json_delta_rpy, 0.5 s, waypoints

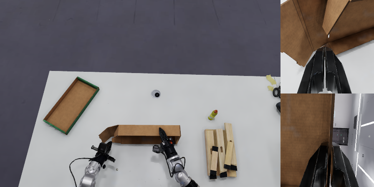R 341 -41 147, 93 37 -4, 5 0 100, 3. L 288 202 101, 81 -34 -48, -37 -93 2, 0. Camera 42 37 1137, 45 2 -89, 1 -100 -2

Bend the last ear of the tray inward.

{"right": {"position": {"x": -0.9, "y": 0.2, "z": -4.9}, "rotation": {"roll": -0.4, "pitch": 1.6, "yaw": 0.4}, "grip": 0.00}, "left": {"position": {"x": -3.4, "y": 13.2, "z": -79.4}, "rotation": {"roll": 2.3, "pitch": 3.1, "yaw": -1.3}}}
